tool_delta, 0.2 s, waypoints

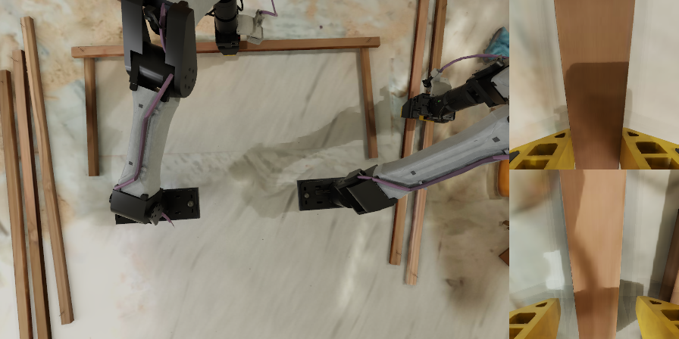R 530 656 196, 1 100 0, 99 -1 -14, 52. L -57 641 404, -1 100 -2, 6 -2 -100, 27. Camera 674, 3 100 4, 100 -3 0

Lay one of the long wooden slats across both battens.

R494497511502498500501 L497496501501499500473
